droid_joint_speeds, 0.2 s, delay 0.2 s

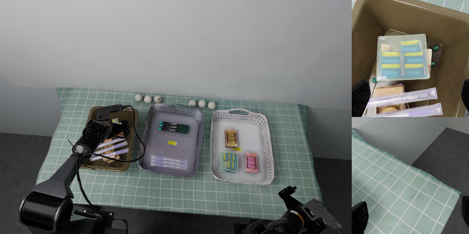R joints -61 24 -17 14 34 -13, 118 -445 183, 51 -64 -57, -78 -62 -1, 100. L joints -6 85 -56 14 39 -34, 349 281 158, 48 14 -87, 29 -96 0, 99. Camera -30 0 980, 49 2 -87, 8 -100 2

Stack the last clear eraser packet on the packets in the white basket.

[0.00, 0.00, 0.00, 0.00, 0.00, 0.00, 0.00, -0.01, 0.00, 0.01, 0.02, -0.01, -0.01, 0.00]
